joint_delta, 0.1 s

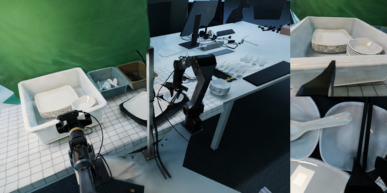R joints -13 80 -42 3 56 41, 214 -337 65, 2 3 -100, -82 -58 -3, 35. L joints -5 0 0 0 15 -3, 183 289 159, 98 -7 -19, -6 -100 4, 100. Camera -569 300 772, 72 -38 -59, -47 -88 0

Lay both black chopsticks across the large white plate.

R504523532505438495465
